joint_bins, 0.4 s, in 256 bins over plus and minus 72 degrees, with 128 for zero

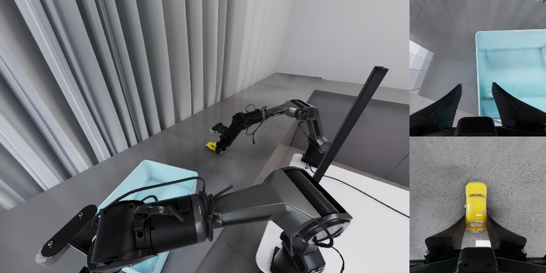R joints 44 128 -108 -19 59 52, 421 8 18, 43 -2 -90, -1 -100 1, 42. L joints 46 106 -98 -16 64 35, 339 597 147, 47 13 -88, 29 -96 2, 60. Camera 105 584 533, 49 -67 -55, -81 -59 0

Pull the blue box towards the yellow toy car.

128 126 132 120 121 133 97 127 131 135 127 118 129 122
